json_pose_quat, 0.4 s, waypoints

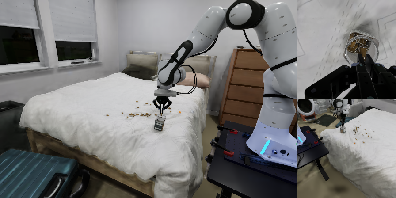R 571 -28 137, 0 0 -100, 88 47 0, 9. Camera 172 800 564, 49 -80 -35, -84 -53 4
{"arm": {"position": [0.571, -0.028, 0.137], "rotation": [0.001, 0.514, 0.858, -0.003], "gripper": 0.009}}

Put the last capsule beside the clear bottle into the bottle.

{"arm": {"position": [0.566, -0.024, 0.099], "rotation": [-0.002, 0.516, 0.856, 0.000], "gripper": 0.000}}
